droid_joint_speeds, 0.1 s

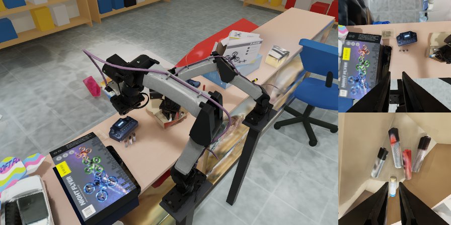R joints 48 144 124 -72 -1 113, 317 49 24, -2 -1 -100, -90 -43 3, 20. L joints 12 75 90 -80 6 12, 273 352 294, 44 -1 -90, -2 -100 0, 23. Camera -289 714 857, 51 -55 -66, -73 -68 0

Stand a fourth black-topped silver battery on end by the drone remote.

[-0.03, -0.08, 0.10, -0.22, 0.02, 0.02, 0.78, 0.00, 0.00, 0.00, 0.00, 0.00, 0.00, 0.75]
